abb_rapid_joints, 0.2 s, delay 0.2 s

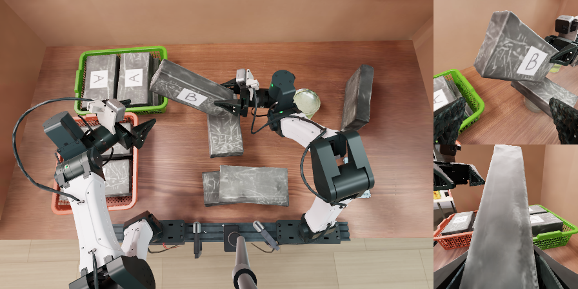R joints 18 109 59 47 -67 1, 382 33 242, 9 100 -2, 99 -10 -7, 49. L joints 27 62 50 -28 62 34, 304 246 297, 73 -62 -28, -63 -77 5, 88. Camera 15 26 913, 31 2 -95, 0 -100 -2
T_ROB_R: MoveAbsJ [18.1,108.5,59.4,46.6,-67.2,1.2], vmax, fine, tool0;
T_ROB_R: g_MoveTo 48.7;
T_ROB_L: MoveAbsJ [26.6,62.0,50.4,-27.6,62.0,33.7], vmax, fine, tool0;
T_ROB_L: g_MoveTo 88.2;

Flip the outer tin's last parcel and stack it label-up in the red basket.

T_ROB_R: MoveAbsJ [19.1,108.3,60.7,46.6,-67.6,17.7], vmax, fine, tool0;
T_ROB_R: g_MoveTo 6.2;
T_ROB_L: MoveAbsJ [28.9,58.8,47.2,-26.4,71.2,35.9], vmax, fine, tool0;
T_ROB_L: g_MoveTo 88.1;
